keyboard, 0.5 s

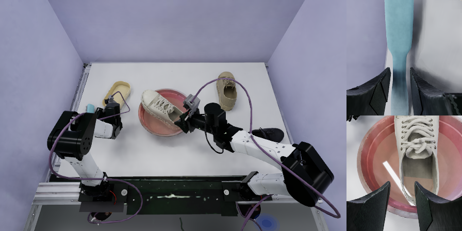R 26 704 391, -80 31 52, 57 9 82, 35. L -411 820 440, -77 37 52, 52 83 19, 29. Camera 849, 0 86 50, 100 0 0

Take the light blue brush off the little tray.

R> x1 L> f1 w1 z13
